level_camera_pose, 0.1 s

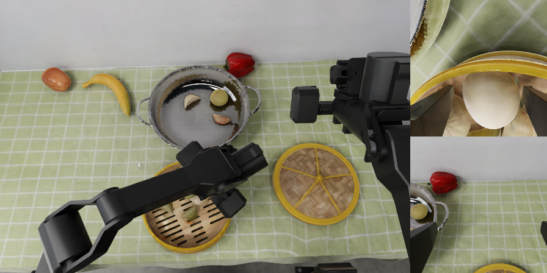R 241 517 334, -2 65 76, 100 0 2, 86. L 1 751 231, -9 95 31, 64 29 -71, 58. Camera 806, -1 91 42, 100 1 0
R560629333498565576600500502086 L500688308491595531564529429058

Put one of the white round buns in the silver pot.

R560629333498565576600500503086 L500688308491595530564529429052
